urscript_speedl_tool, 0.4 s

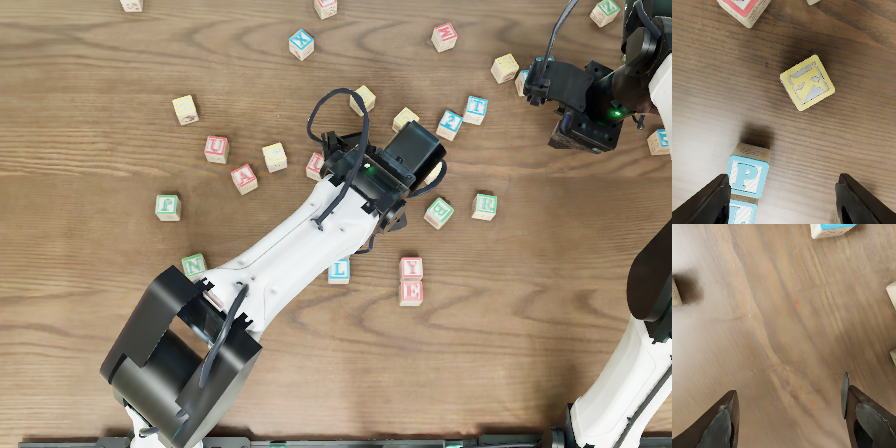R 336 773 408, -19 97 15, 35 -8 93, 48. L 50 803 288, -2 96 29, 97 -5 24, 50. Camera 900, 3 95 32, 100 -3 0

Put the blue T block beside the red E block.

speedl(in_tool([0.062, 0.052, 0.042, -0.01, 0.10, -0.07]), a=5) # right
rq_move(132) # right
speedl(in_tool([0.106, -0.100, 0.015, 0.06, -0.14, -0.22]), a=5) # left
rq_move(130) # left
